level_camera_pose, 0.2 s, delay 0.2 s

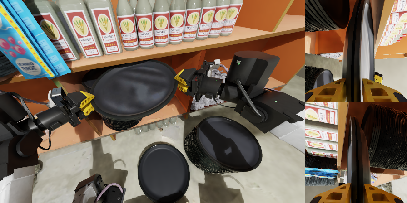R 76 211 326, -77 9 63, 18 98 9, 13. L -230 230 267, 59 12 80, 18 -98 2, 15. Camera 865, -5 69 72, 100 8 0
R519553332423509563518598509013 L443558317559512580518402502015

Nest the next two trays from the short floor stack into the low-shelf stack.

R506552341417506555513599508008 L435556322552508585516401500009
